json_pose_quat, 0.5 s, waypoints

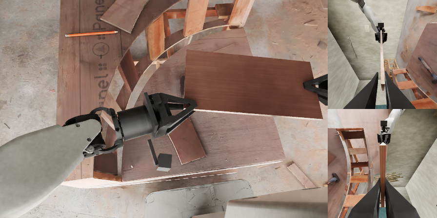R 346 -139 181, 19 98 -1, 3 0 100, 8. L 323 134 188, 19 -98 -5, -2 5 -100, 16. Camera 163 240 618, 35 -11 -93, -13 -99 7
{"right": {"position": [0.346, -0.139, 0.181], "rotation": [0.059, 0.078, 0.705, 0.702], "gripper": 0.008}, "left": {"position": [0.323, 0.134, 0.188], "rotation": [0.062, -0.072, 0.722, -0.685], "gripper": 0.016}}

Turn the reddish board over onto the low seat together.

{"right": {"position": [0.345, -0.139, 0.179], "rotation": [0.067, 0.069, 0.705, 0.703], "gripper": 0.000}, "left": {"position": [0.323, 0.135, 0.190], "rotation": [0.067, -0.069, 0.717, -0.690], "gripper": 0.050}}
